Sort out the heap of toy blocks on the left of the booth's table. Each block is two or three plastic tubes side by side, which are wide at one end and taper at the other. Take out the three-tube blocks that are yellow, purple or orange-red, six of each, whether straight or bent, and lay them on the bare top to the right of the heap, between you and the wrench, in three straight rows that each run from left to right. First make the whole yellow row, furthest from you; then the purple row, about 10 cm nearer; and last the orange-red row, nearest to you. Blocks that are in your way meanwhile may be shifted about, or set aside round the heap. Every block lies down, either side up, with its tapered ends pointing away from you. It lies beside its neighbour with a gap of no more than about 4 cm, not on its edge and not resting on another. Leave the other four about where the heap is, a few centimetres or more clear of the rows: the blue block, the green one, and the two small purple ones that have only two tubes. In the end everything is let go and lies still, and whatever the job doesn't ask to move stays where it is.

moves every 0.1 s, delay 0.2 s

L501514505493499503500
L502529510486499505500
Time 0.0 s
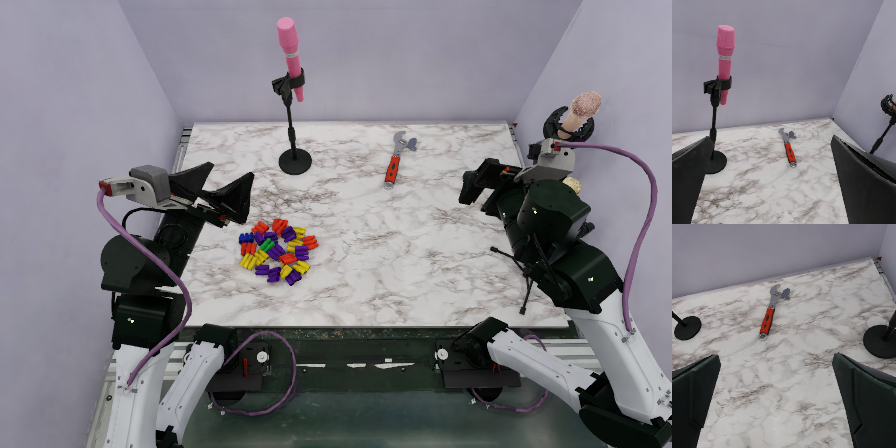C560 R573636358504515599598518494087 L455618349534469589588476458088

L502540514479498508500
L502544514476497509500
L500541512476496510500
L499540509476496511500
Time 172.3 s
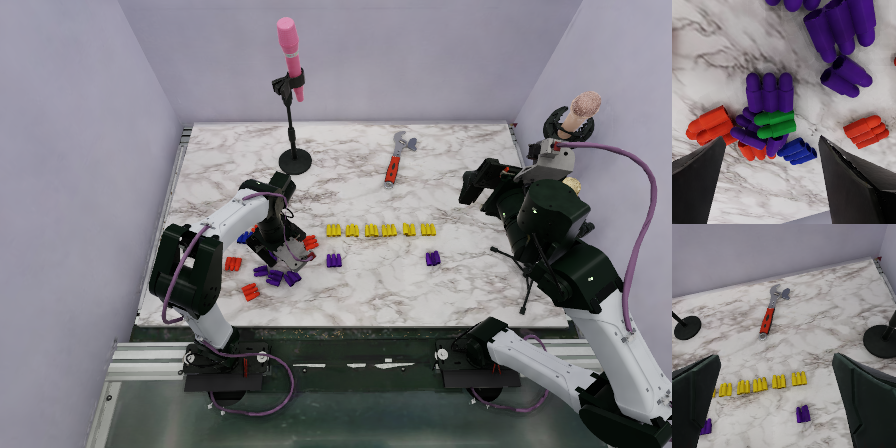C560 R572636358504515599598518494087 L458723366508600496429503429069

L501509502499500501500
L502517502497500502500
L502518502497500502500
L502522503
L502522503
L503519504
L503515505
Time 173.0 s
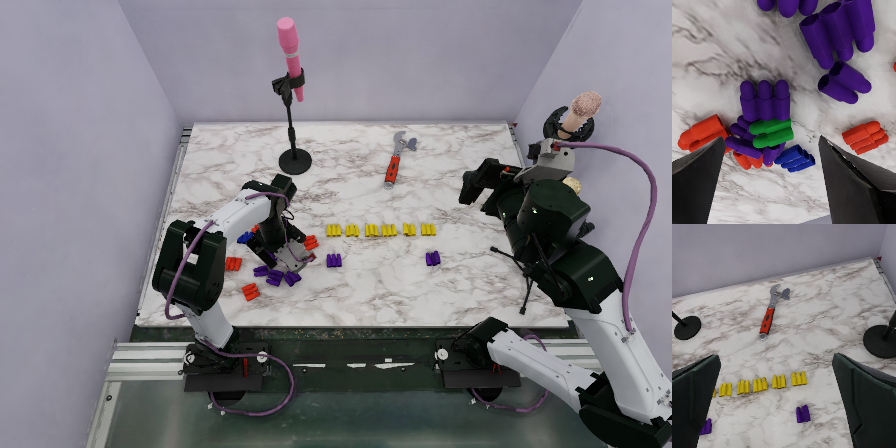C560 R572636358504515599598518494087 L457727365506600493429500429069

L504512505
L503510505
L503509504
L502509503
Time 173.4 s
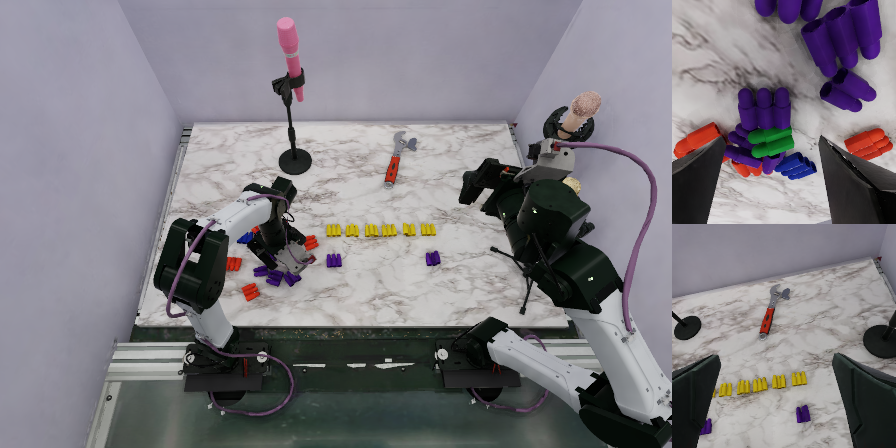C560 R572636358504515599598518494087 L457728365506600494429500429069

L503511503
L502512503
L501511502
L501510502
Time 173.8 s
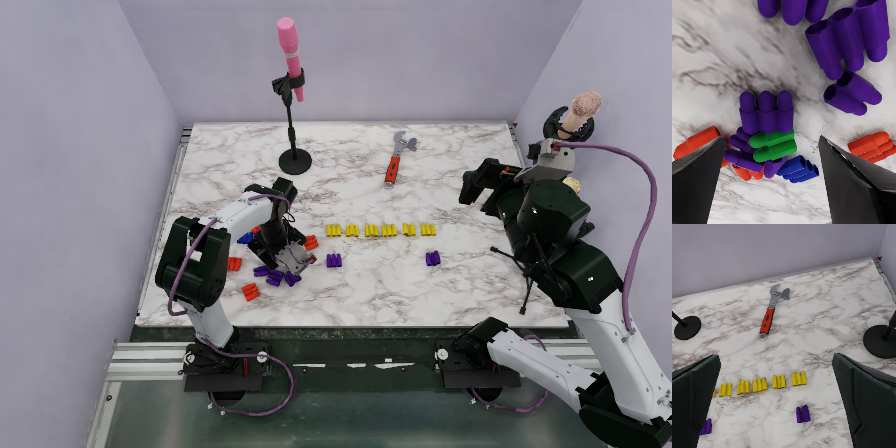C560 R572636358504515599598518494087 L457730366506600493429499429069

L501510502
L501511502
L501511502
L501509502
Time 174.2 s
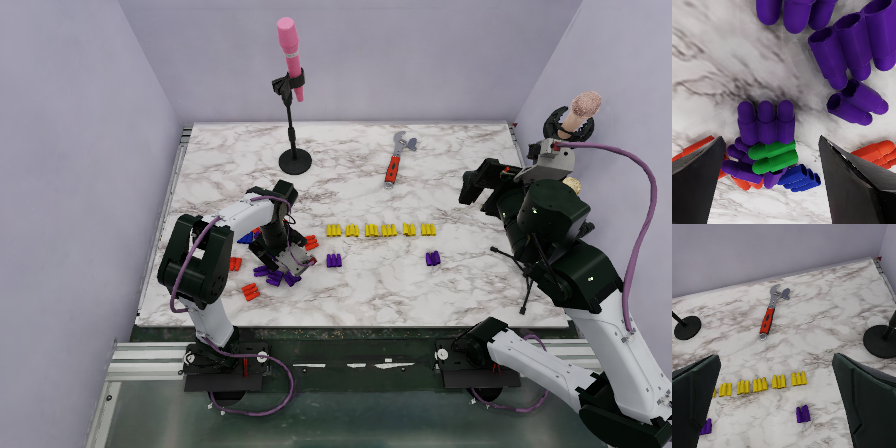C560 R572636358504515599598518494087 L457733366506600493429499429069

L501507502
L501505502
L501504501
L501503501
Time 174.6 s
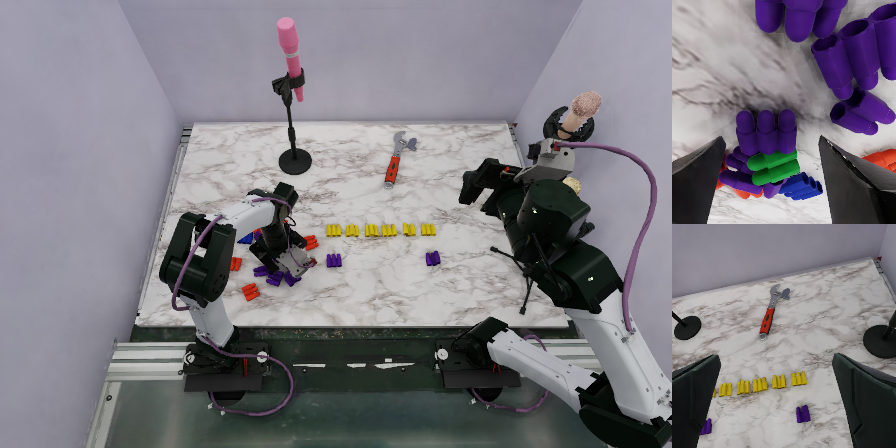C560 R572636358504515599598518494087 L457735366506600493429500429069

L501503500
L501502500
L501502500
hold
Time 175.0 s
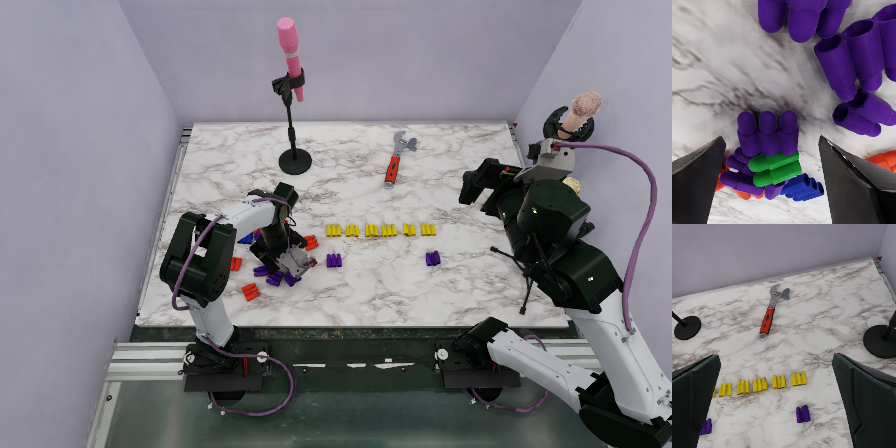C560 R572636358504515599598518494087 L457735366506600493429500429069

hold
hold
hold
L501500500500500500460
L501500500500500500460
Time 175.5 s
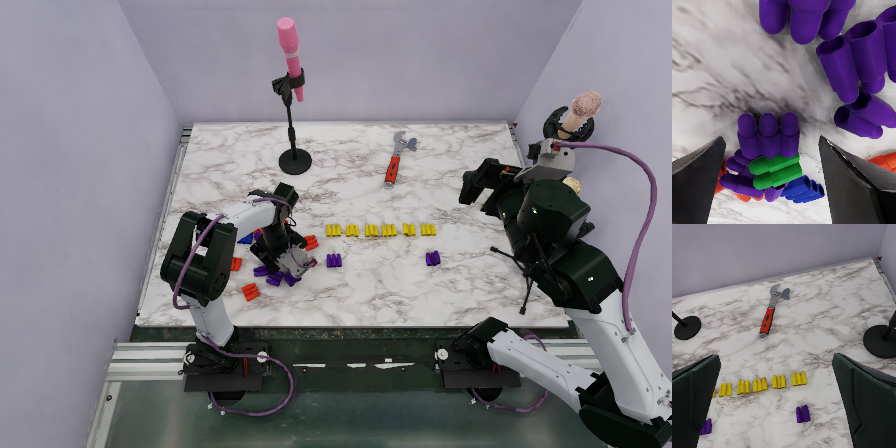C560 R572636358504515599598518494087 L457736366506600493430500429069

L500499500500500500467
L500499500500500500486
L500499500500500500486
L500499500500500500486
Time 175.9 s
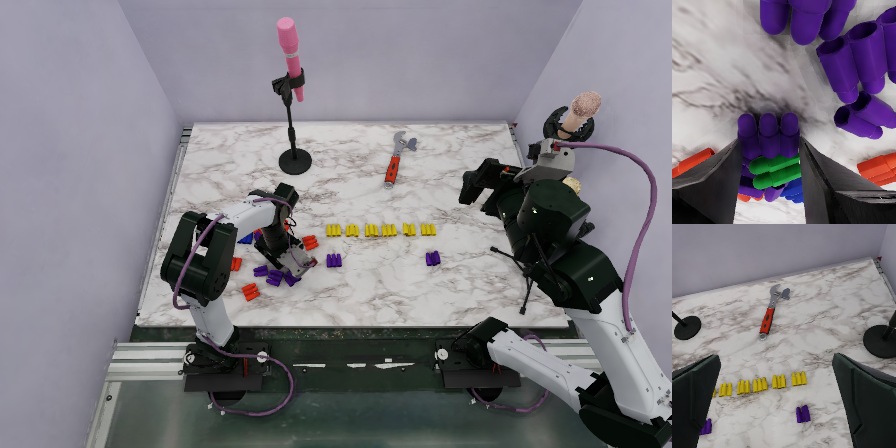C560 R572636358504515599598518494087 L458736366506600493430500429040

L500495500
L500491500
L500484500
L500477499
L504465500501498500490
L507456501502497500490
L516457501503489500490
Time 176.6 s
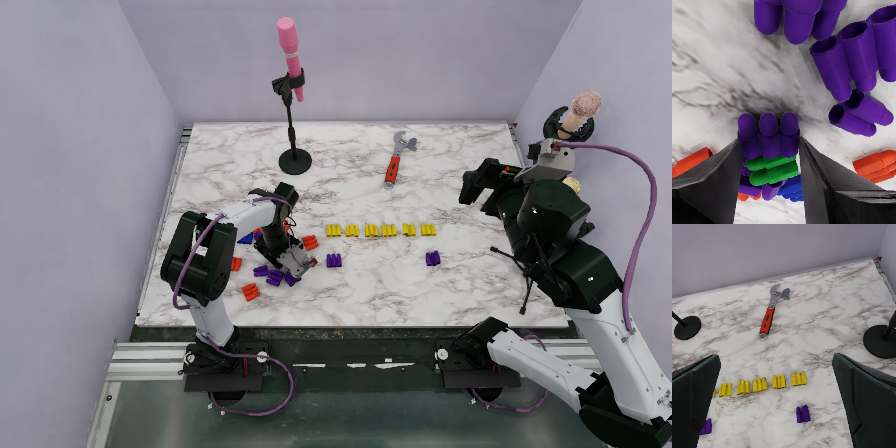C560 R572636358504515599598518494087 L457734366505600491430497429040

L521462498503482500490
L524473495501476501490
L524480494501472502490
L524486496500470502490
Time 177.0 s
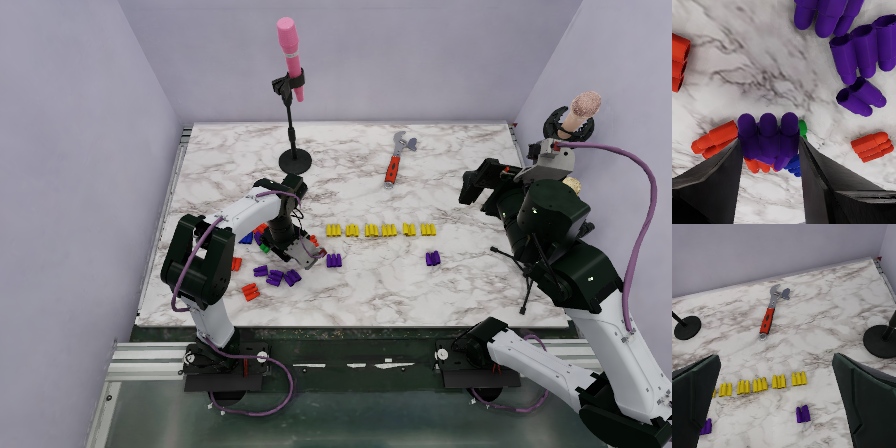C560 R572636358504515599598518494087 L464725366506600495438499422039

L523491497500468502490
L522495497499468502490
L522494497500468502490
L523493498501468501490
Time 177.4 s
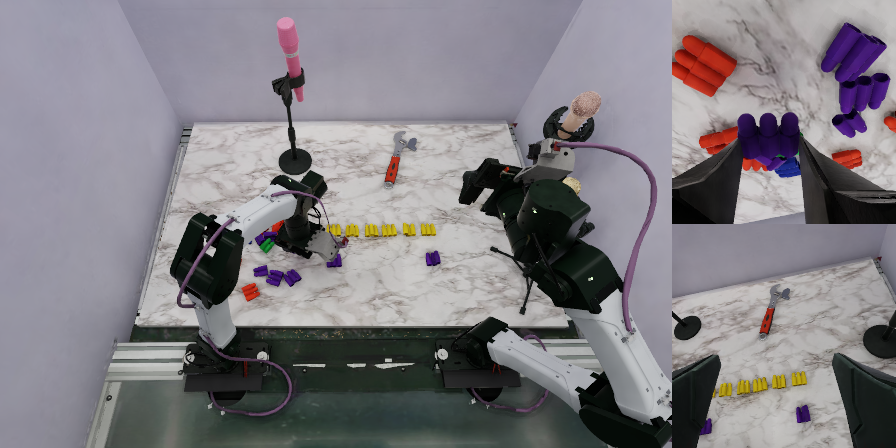C560 R572636358504515599598518494087 L472723365505600496460499408039

L524493499501468501490
L524493499501468501490
L524493500502468501490
L524494499502468501490
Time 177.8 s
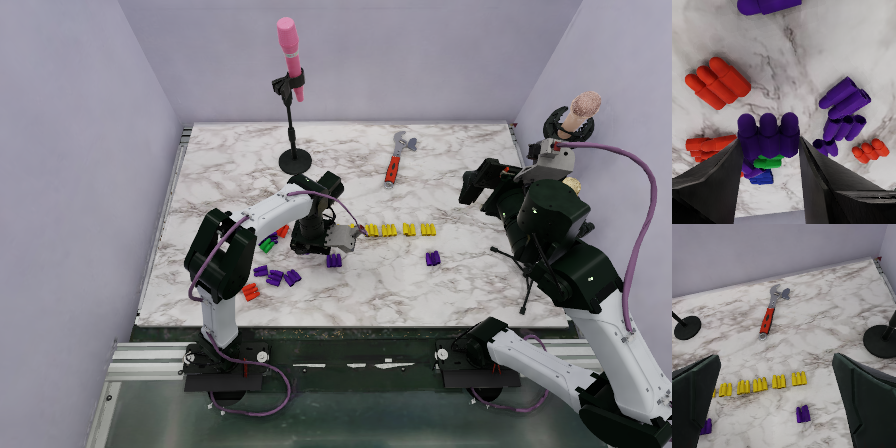C560 R572636358504515599598518494087 L480723364504600498487498401039

L523494499502469501490
L523493500502469500490
L523493500502469500490
L524493500502469500490
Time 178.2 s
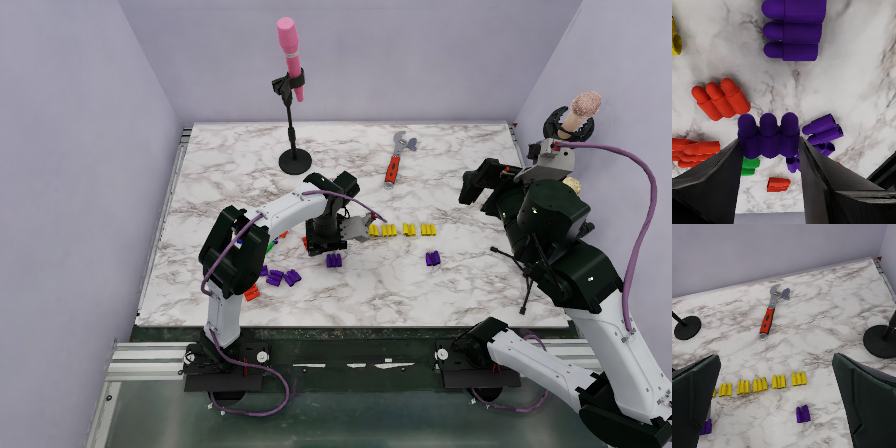C560 R572636358504515599598518494087 L488723363503600500514499401039

L525493500502469500490
L525494500502469500490
L524494500502469500490
L524494500502469500490
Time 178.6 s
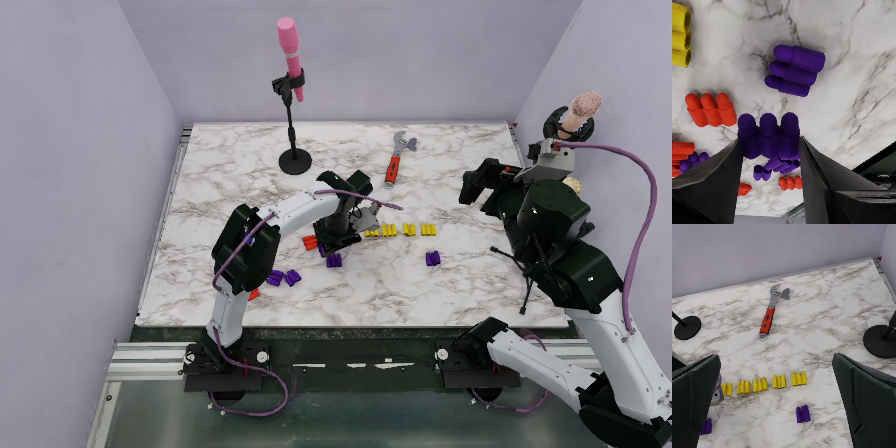C560 R572636358504515599598518494087 L495723363502600501541500409040

L524493500502469499490
L525493500502469499490
L525493500503469499490
L526494501503469499490
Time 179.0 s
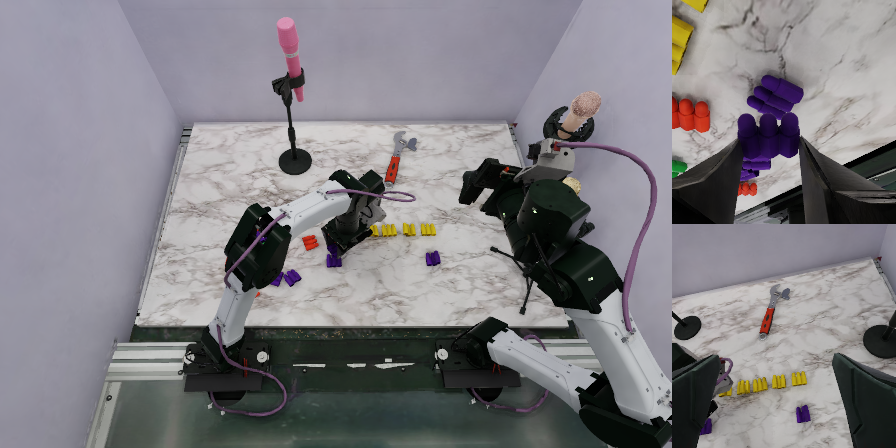C560 R572636358504515599598518494087 L502723362502600502564501423040

L526494501503470499490
L526495501503470499490
L526495501503470499490
L526495501503469499490
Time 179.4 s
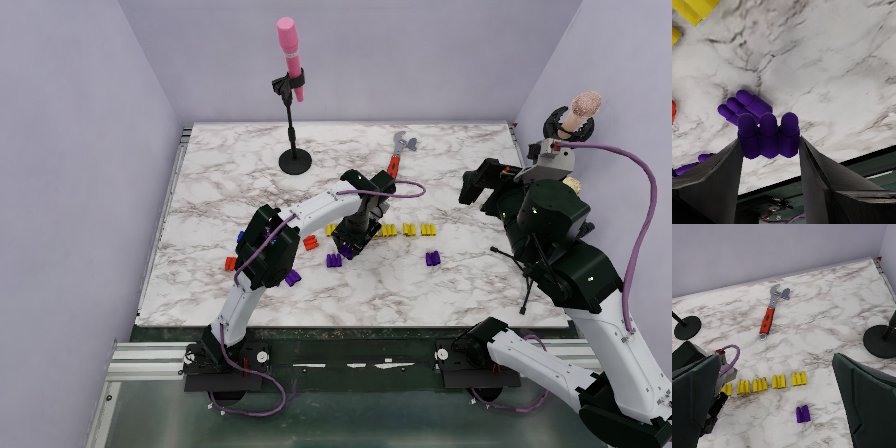C560 R572636358504515599598518494087 L510723361501600504583501444040

L527495501503469499490
L527497501503469499490
L527499501503470499490
L524502502503472499490
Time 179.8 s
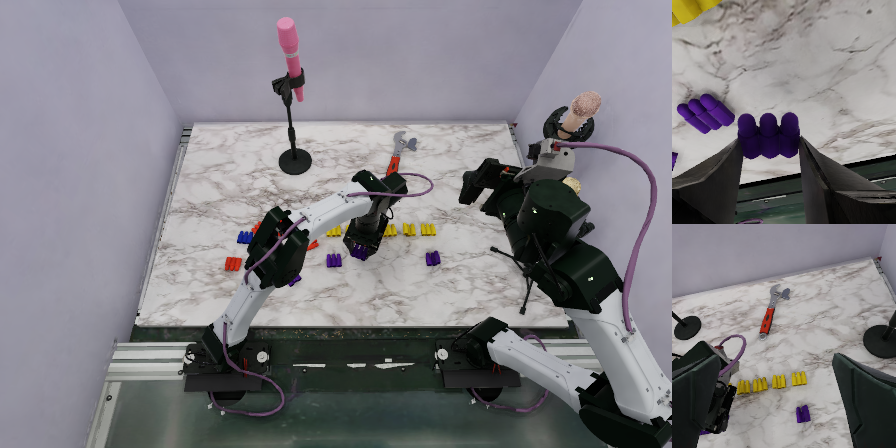C560 R572636358504515599598518494087 L519724360501600505595501468040

L521503502503474499490
L516506504503479499490
L512508505503483499490
L509510507504488499490
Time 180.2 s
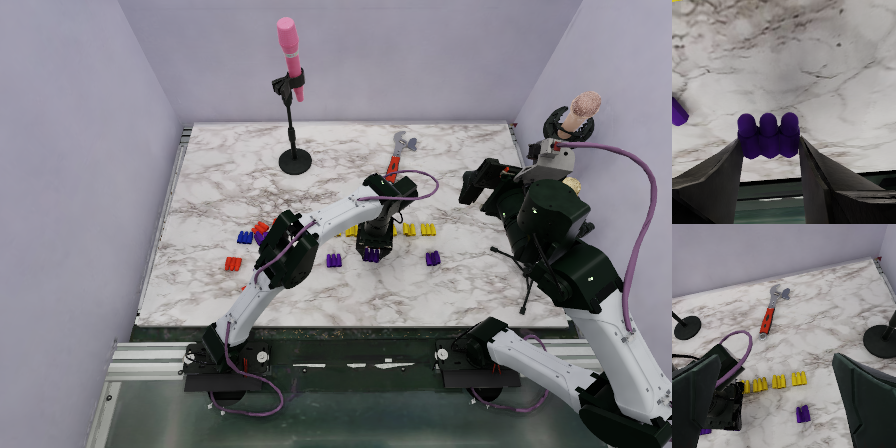C560 R572636358504515599598518494087 L525726359499600505600501492040

L507510508504493499490
L505509507504496499490
L503511506503498499490
L502512506503499500490
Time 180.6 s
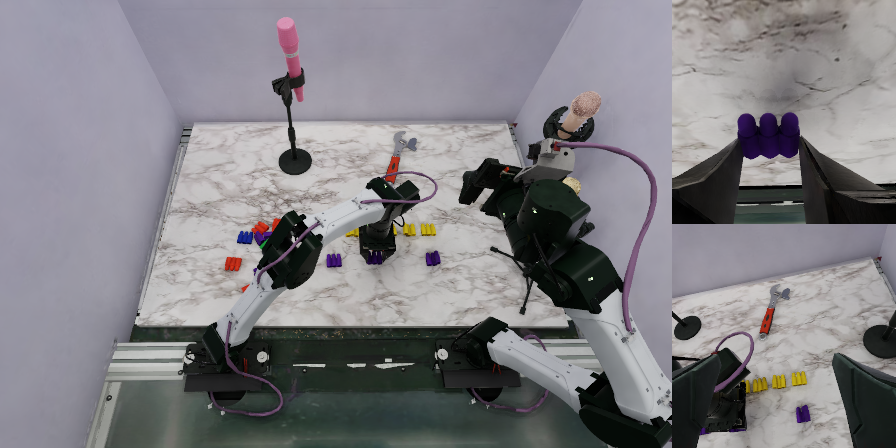C560 R572636358504515599598518494087 L527729359499600506600501501040

L502510507503499500490
L502509507503499499490
L502509506503500499490
L501509506503500500490
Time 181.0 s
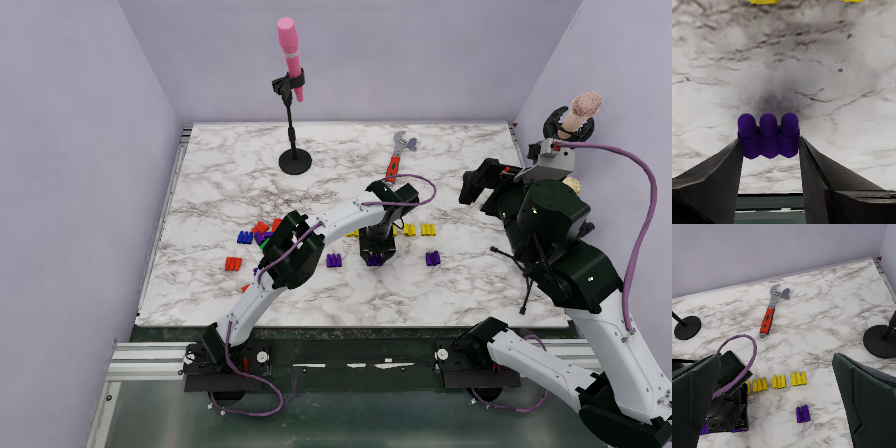C560 R572636358504515599598518494087 L527732359498600505600501501040

L502506507503500499490
L503504507503500499490
L502503506503500500490
L501502506
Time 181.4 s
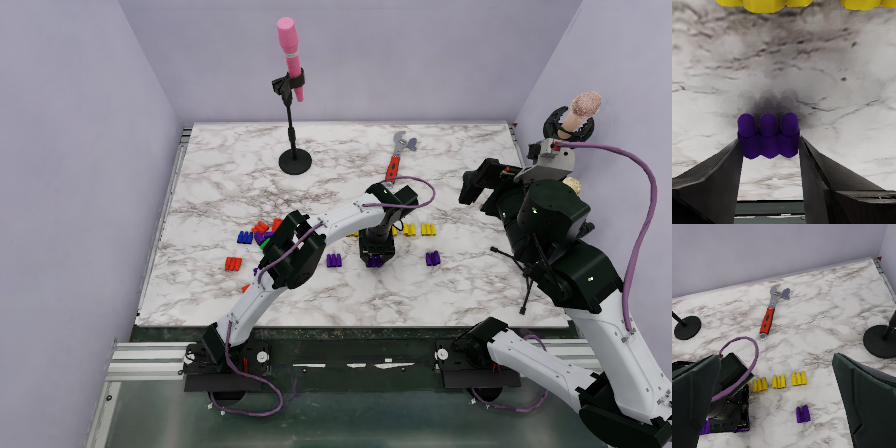C560 R572636358504515599598518494087 L527734359499600506600501502040

L501502505
L501501505
L501501505
L501500504
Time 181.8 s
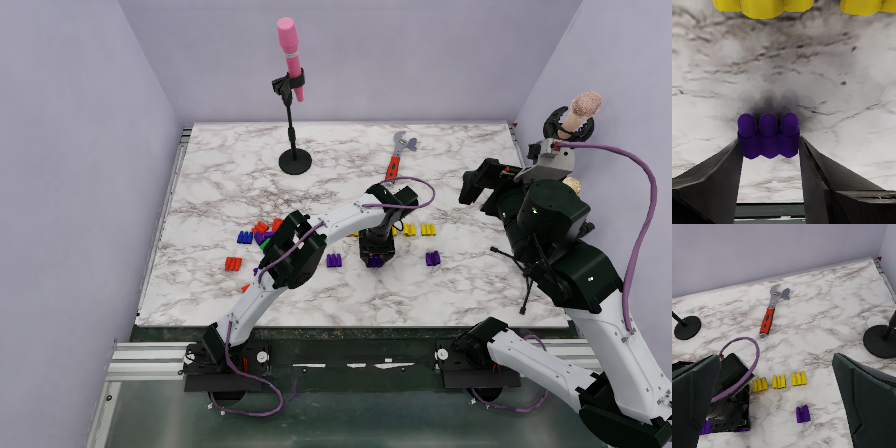C560 R572636358504515599598518494087 L527734359498600506600501502040

L501500502
hold
hold
hold
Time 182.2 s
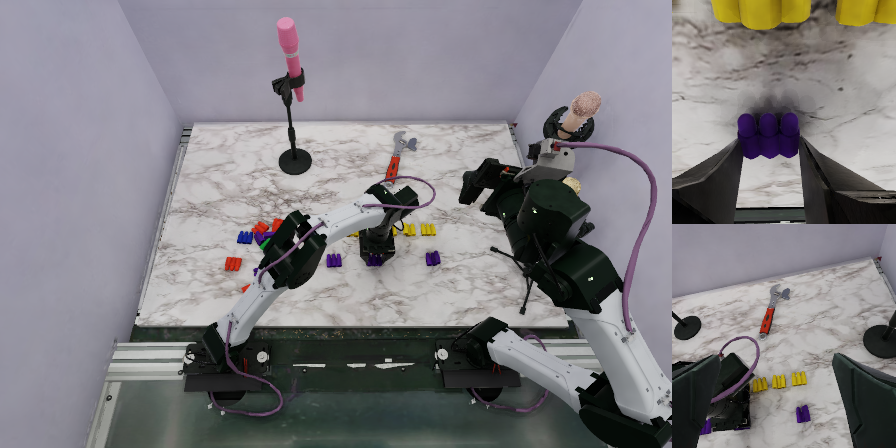C560 R572636358504515599598518494087 L527734360498600508600502502040

hold
L500500500500500499517
L500499500500500499517
L500499500500500499515
hold
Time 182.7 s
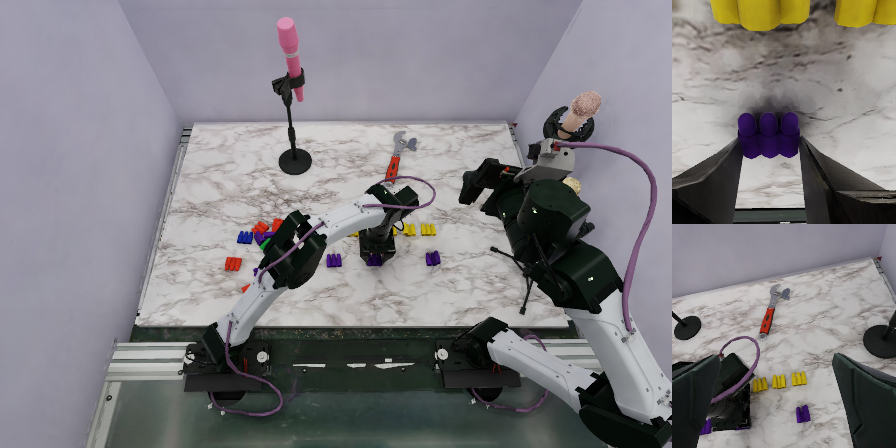C560 R572636358504515599598518494087 L527735360499600509600501502054

L501491500
L502483502
L500469501500499500500
L497457500501498500500
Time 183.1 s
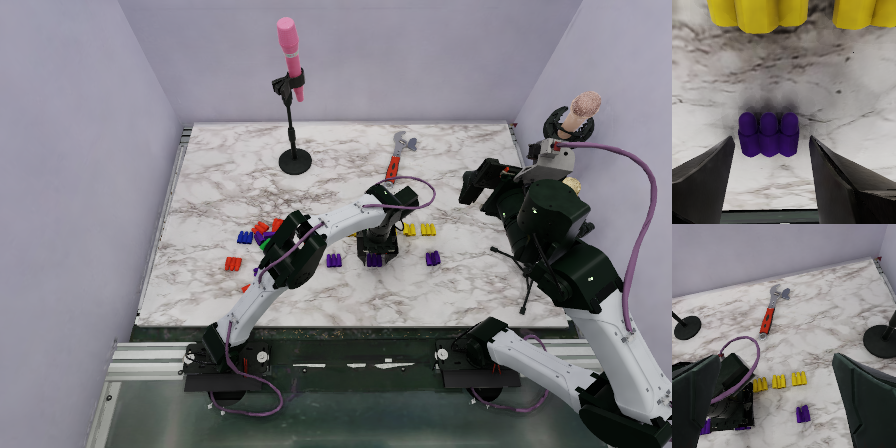C560 R572636358504515599598518494087 L528734360499600509600501502055

L480462492503494504500
L464469486506490508500
L459471484508489508500
L458468486513487506500
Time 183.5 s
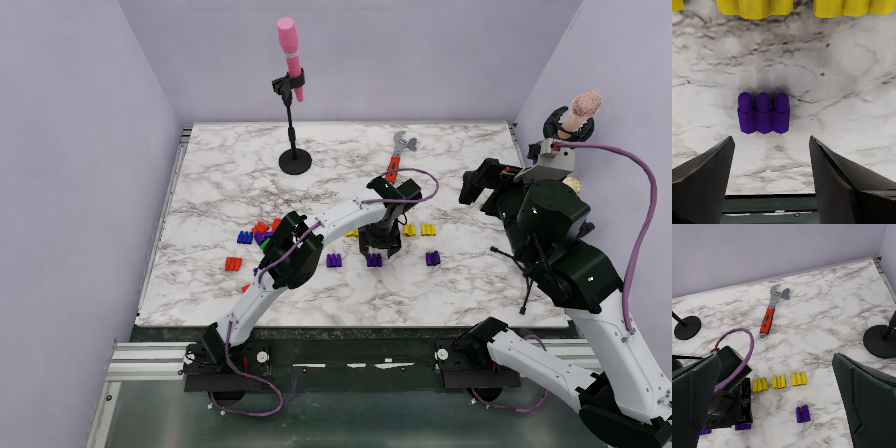C560 R572636358504515599598518494087 L525729360496599510600504505055

L461470490517485505500
L470477495515487503500
L470482497517486503500
L468486498519484504500
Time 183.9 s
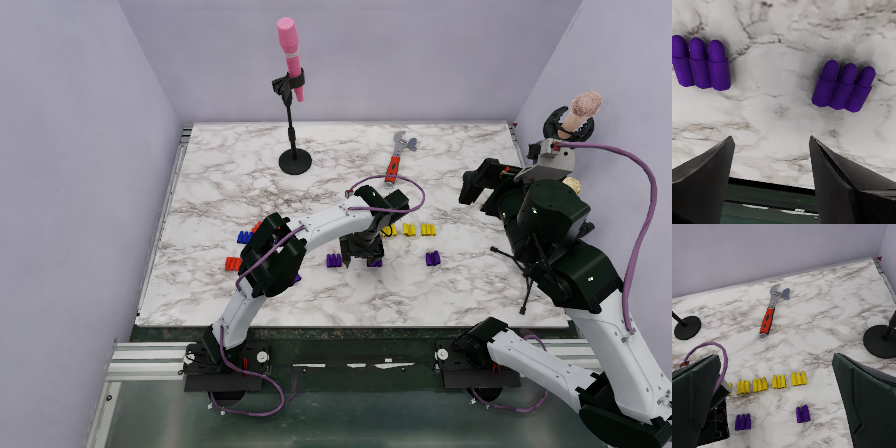C560 R572636358504515599598518494087 L511724353484597516598513517055

L473488499516487503500
L471484498518486503500
L469483499521485502500
L458485494523483504500
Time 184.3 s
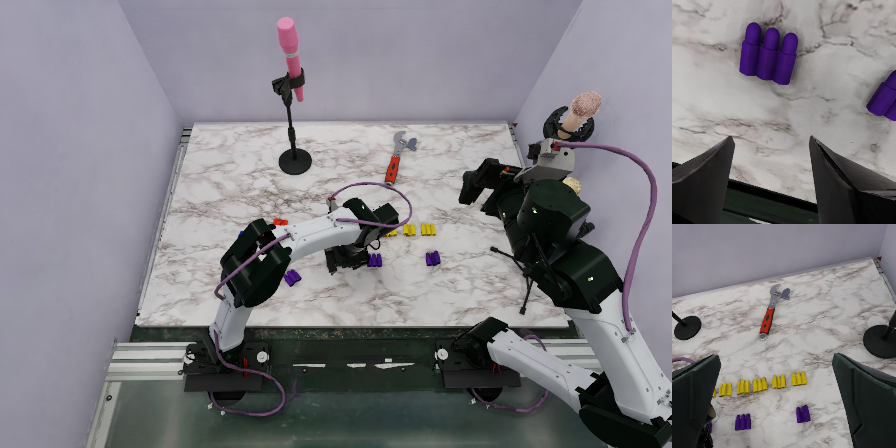C560 R572636358504515599598518494087 L502724350476593527594515532055

L454484492525483504500
L470484500521487502500
L471486502521488501500
L472489503519488501500
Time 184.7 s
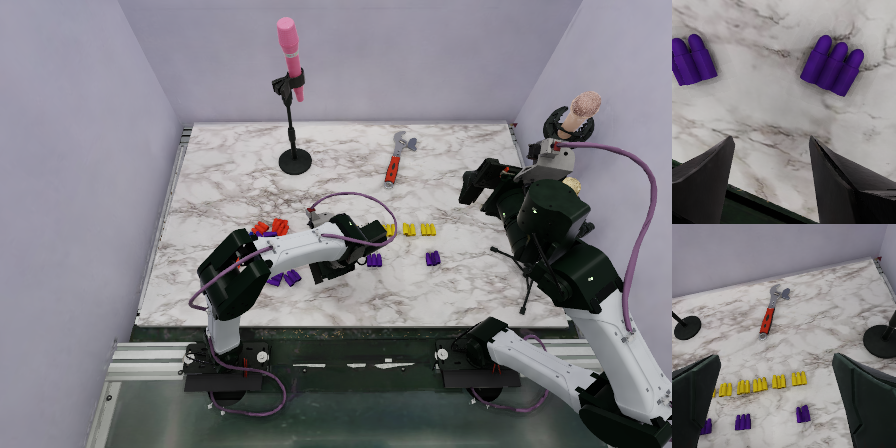C560 R572636358504515599598518494087 L490722345467587537588515545055

L466491498518489503500
L470491500517490502500
L476491503516492501500
L479493504513493501500
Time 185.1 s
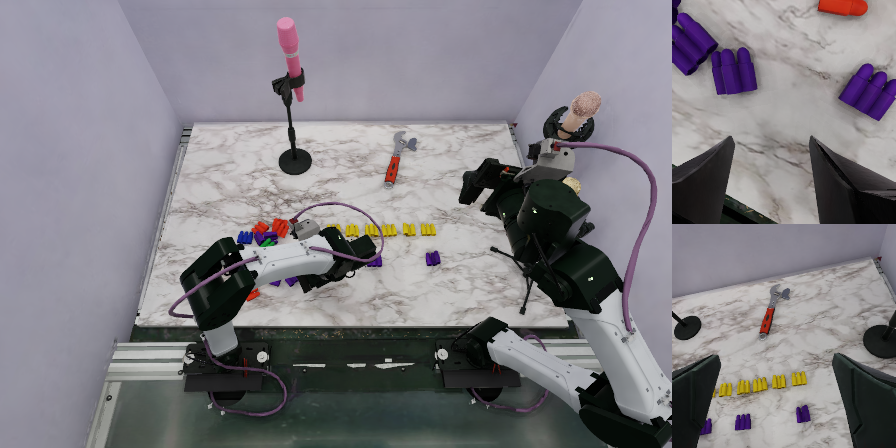C560 R572636358504515599598518494087 L482723344461580545583510555055

L483494504512495500500
L486493505510496500500
L488493504510497500500
L489493504509498500500
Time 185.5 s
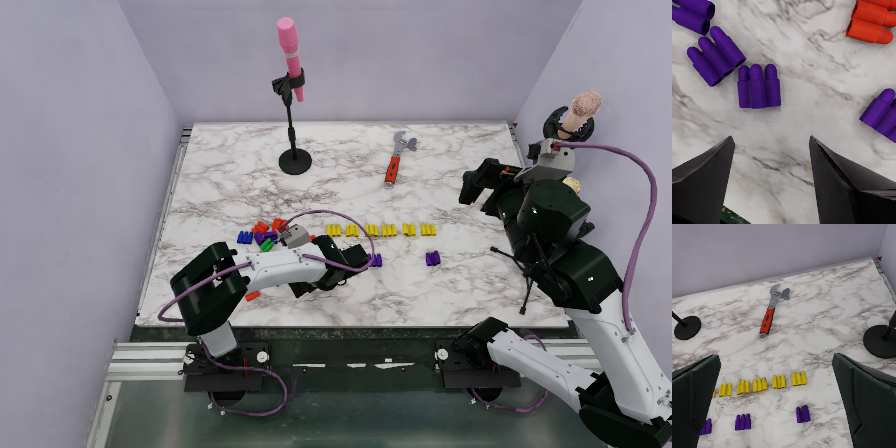C560 R572636358504515599598518494087 L477724343457576548580507560055

L488494504509498501500
L489493503508498501500
L492492504507498500500
L494491504506499500500
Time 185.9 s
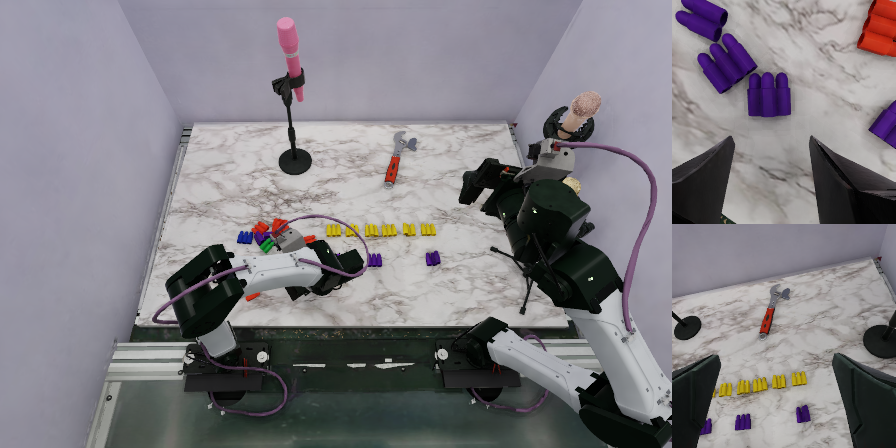C560 R572636358504515599598518494087 L474725343455574551578504562055

L495491504505500500500
L496491504504500501500
L496491504504500501500
L496491504504500501500
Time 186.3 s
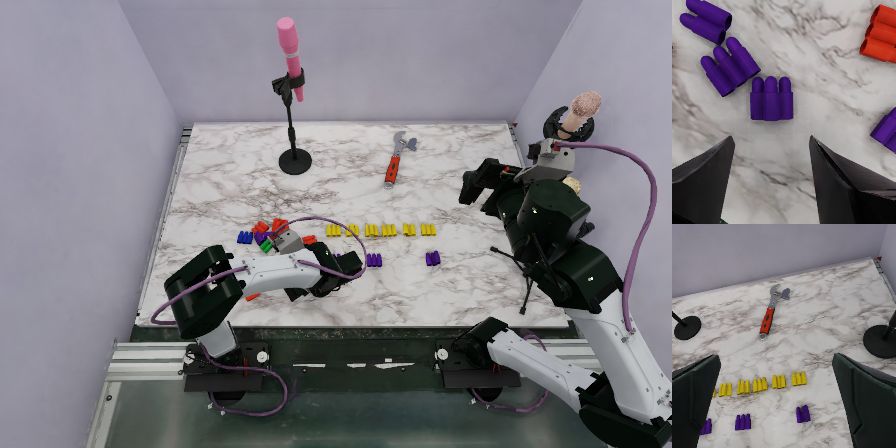C560 R572636358504515599598518494087 L474725343455573551577503563055

L496492503503501501500
L496493502
L496496500
L496499499
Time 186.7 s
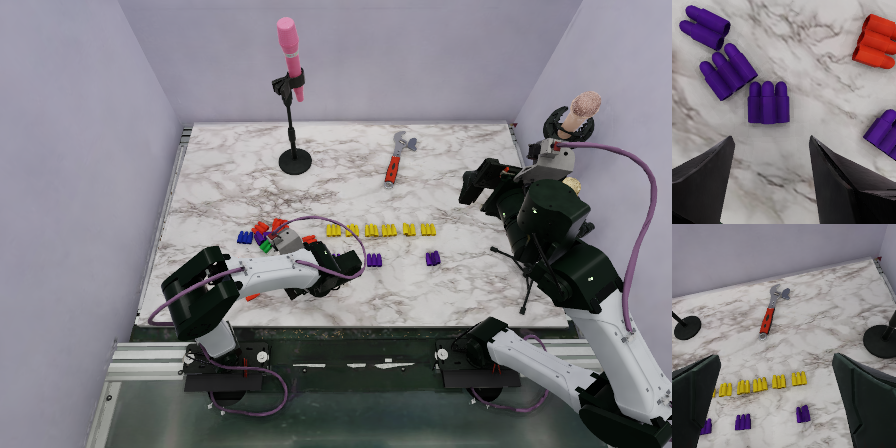C560 R572636358504515599598518494087 L474723344456572554577499563055

L497501498
L497501498
L498501499
hold
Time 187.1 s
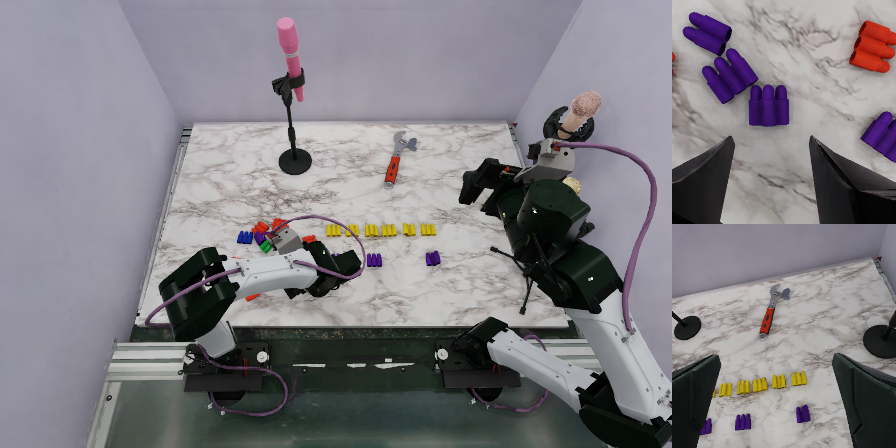C560 R572636358504515599598518494087 L473722344456571555578500563055

hold
hold
hold
L499510503
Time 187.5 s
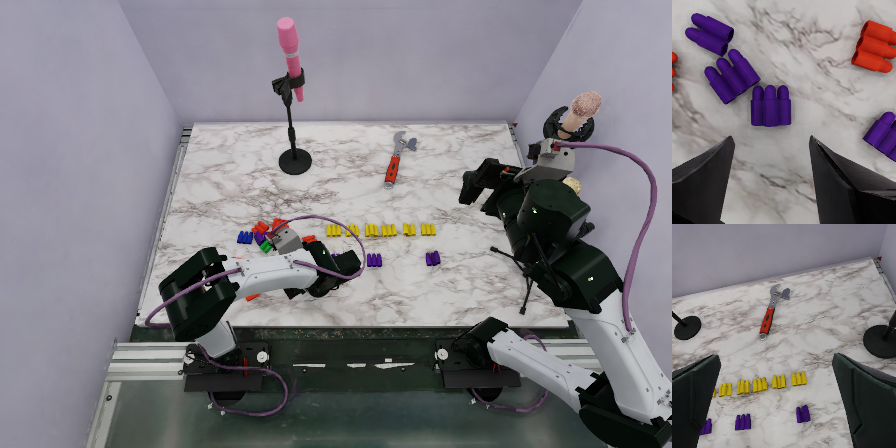C560 R572636358504515599598518494087 L473722344455571554578501563055

L497517506
L498517507
L501517509
L504516510
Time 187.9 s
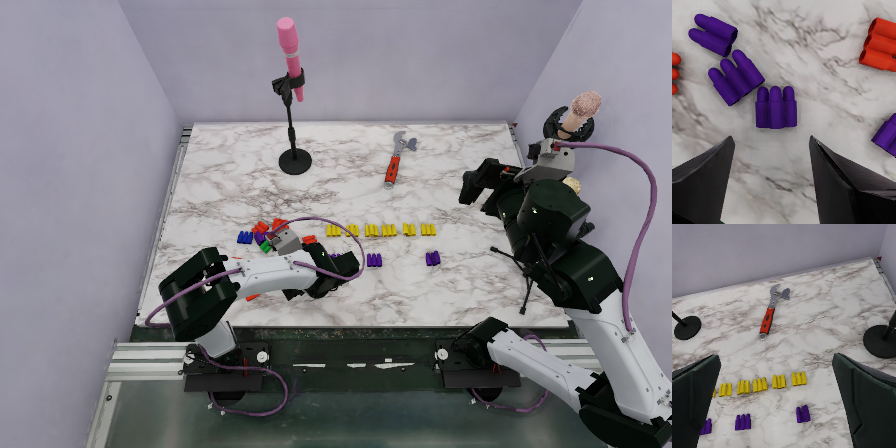C560 R572636358504515599598518494087 L471725344454571554578503562055

L504515509
L503512508
L504508507
L505506506
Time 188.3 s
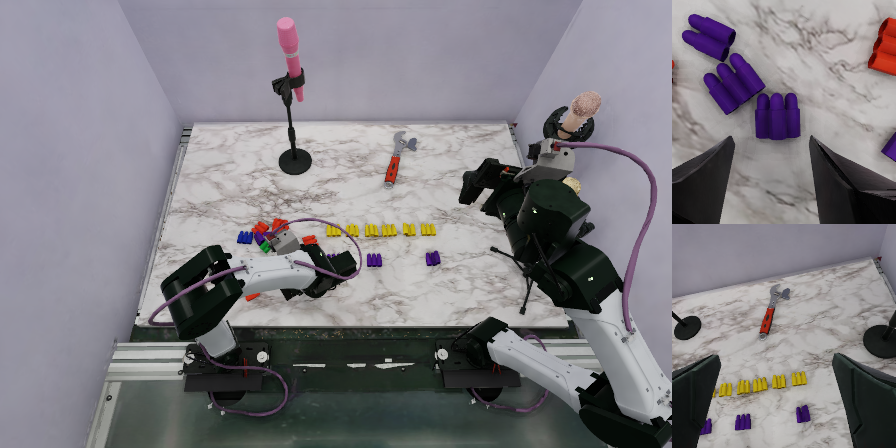C560 R572636358504515599598518494087 L471728345455571554578503562055

L504505505
L503505505
L502506505
L500506504
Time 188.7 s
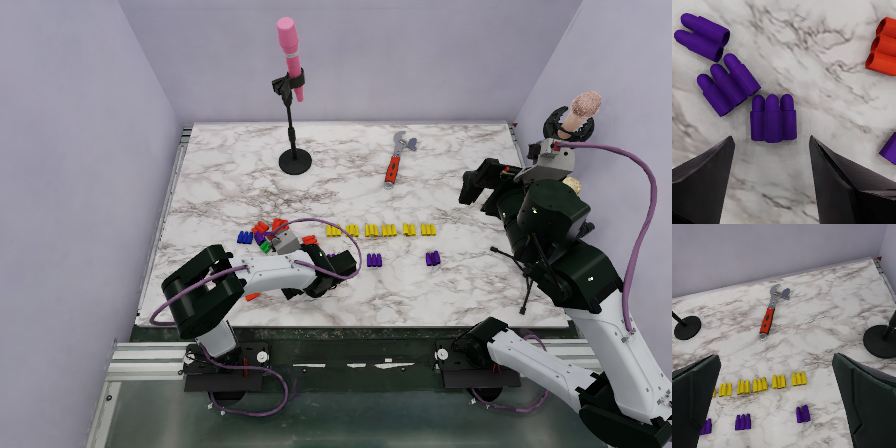C560 R572636358504515599598518494087 L471728346455571554578502562055

L499507504
L499508504
L499508504
L499508504
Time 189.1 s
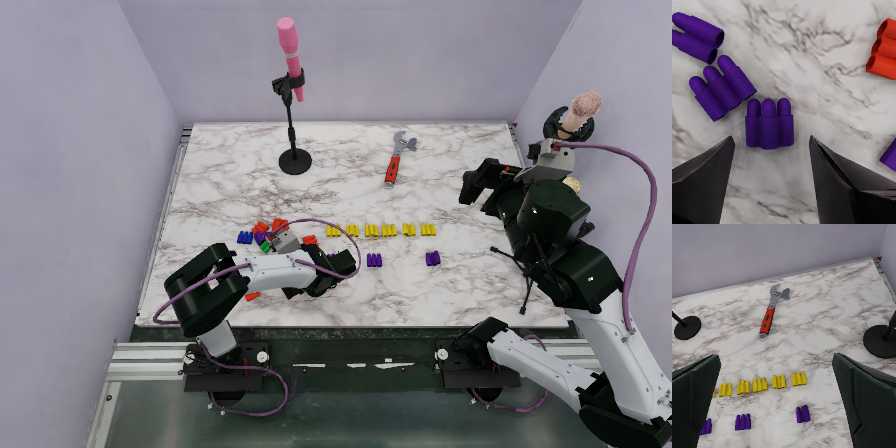C560 R572636358504515599598518494087 L471730347455571554578502563055

L499508504
L500506504
L500505503
L501502503
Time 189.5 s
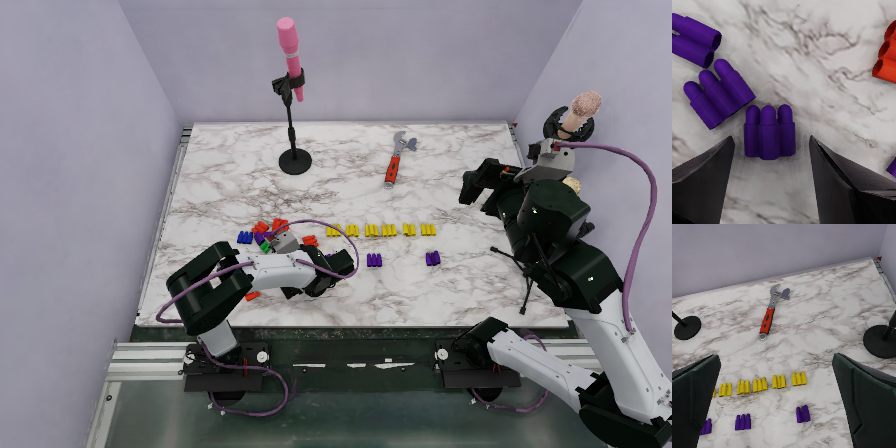C560 R572636358504515599598518494087 L470733348455571554578502563055

L501501502
hold
hold
hold
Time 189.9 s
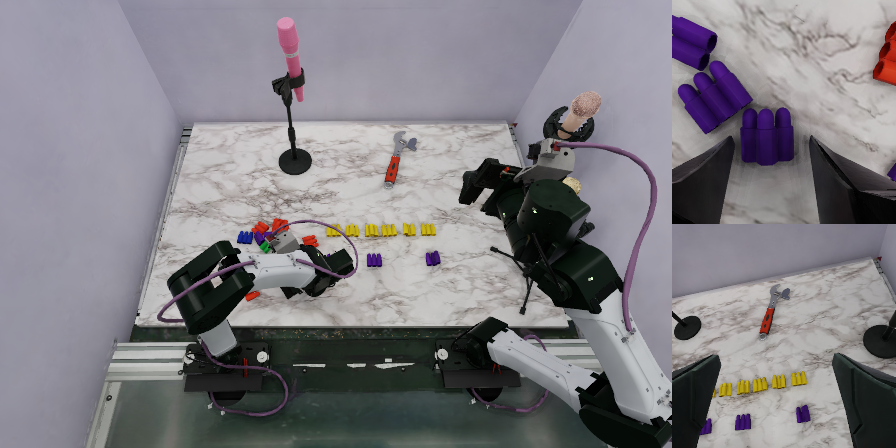C560 R572636358504515599598518494087 L470734348456571554578501562055

L500500500500500501466
L500500500500500501466
L500499500500500501476
L500499500500500500485
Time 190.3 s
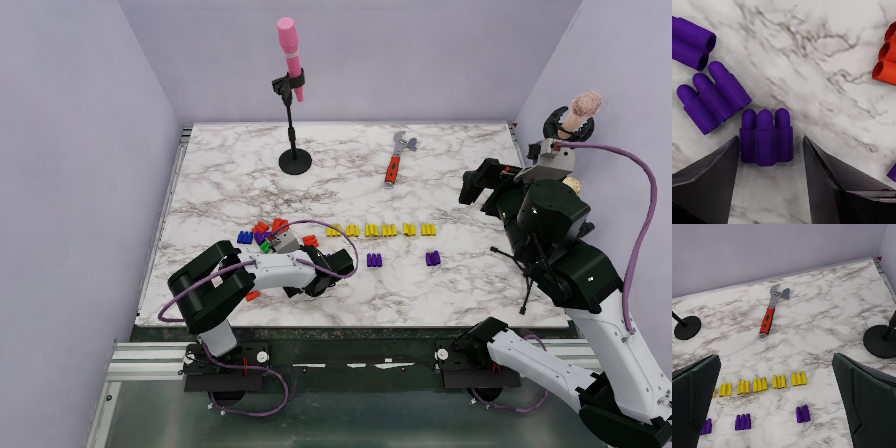C560 R572636358504515599598518494087 L470734348455571554578502562038

L500499500500500500485
L500499500500500500485
L501495499
L501491499
L501484499
L503477499
L513467501500502498490
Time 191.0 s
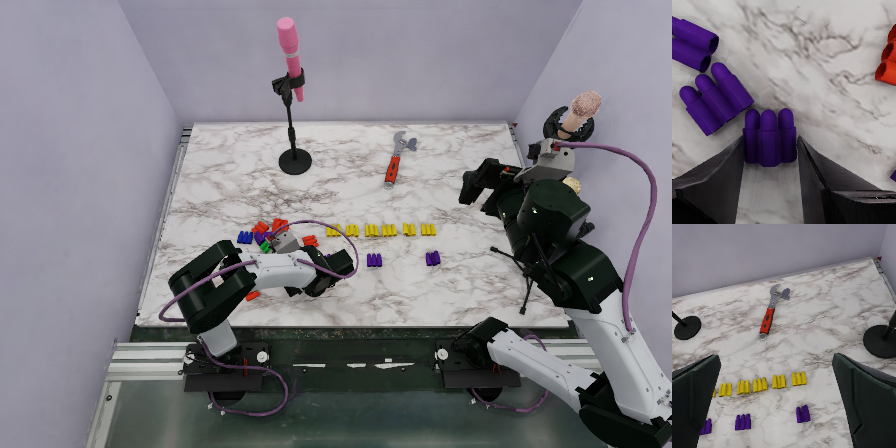C560 R572636358504515599598518494087 L469733348454571554578504562038

L522459501501505497490
L534463502501508496490
L541470501500510497490
L543479501499511499490
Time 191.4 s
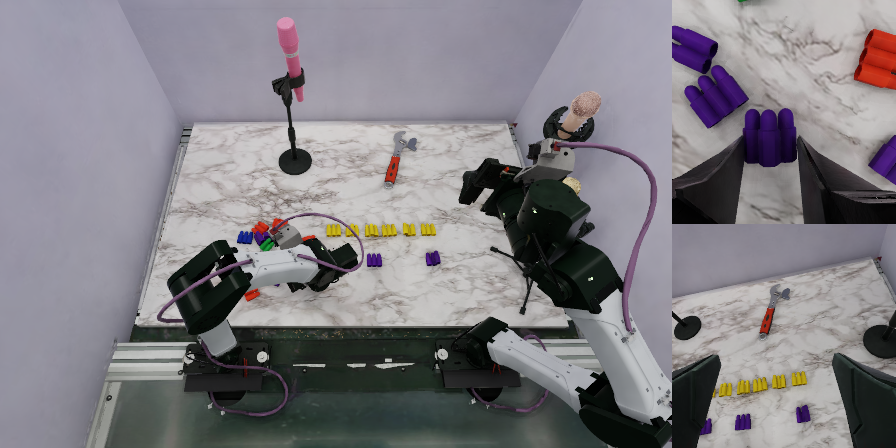C560 R572636358504515599598518494087 L475725350456571555580502561038

L545489502498511500490
L545496502498512501490
L546498503498512501490
L549497504499513500490
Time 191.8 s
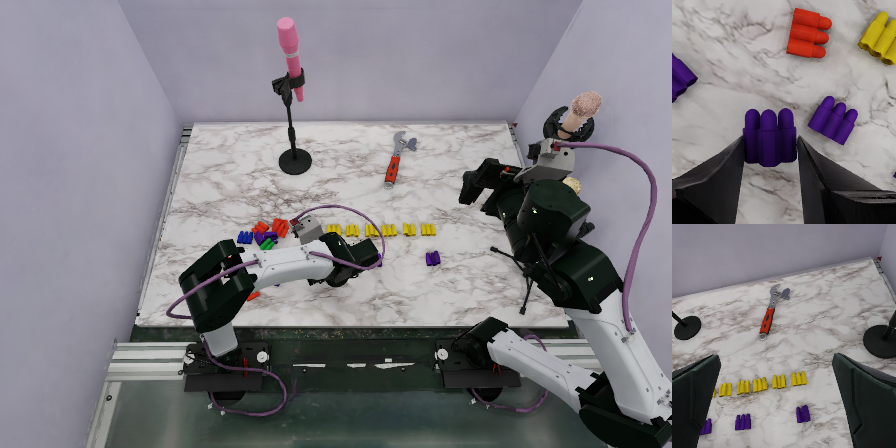C560 R572636358504515599598518494087 L490721352464571560586500551038

L551496505500513499490
L552497505500513499490
L553496506501513498490
L555496507502514498490
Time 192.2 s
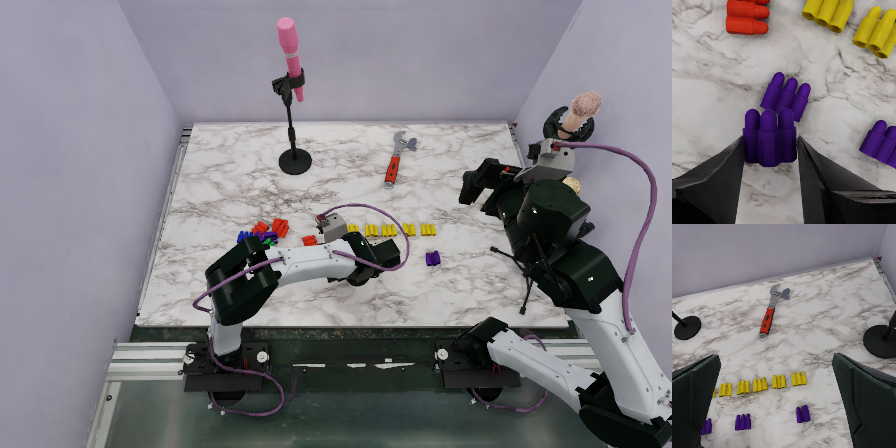C560 R572636358504515599598518494087 L502721353469571563591502542038

L555496507502514498490
L556495507503514498490
L557495507504514498490
L556494507504514498490
